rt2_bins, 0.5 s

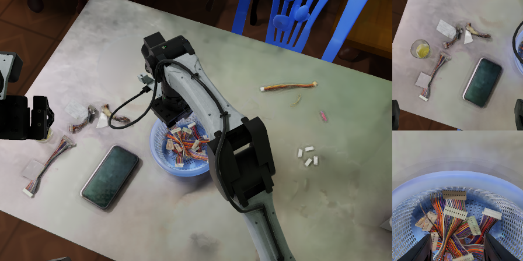R 389 23 77, -7 2 -100, 69 -72 -6, 44. L 268 273 319, 46 -1 -89, 0 -100 2, 98. Camera 0 -42 872, 42 2 -91, 4 -100 0

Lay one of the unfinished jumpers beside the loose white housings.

0 127 128 127 128 128 129 142 128 128 128 128 128 128 0
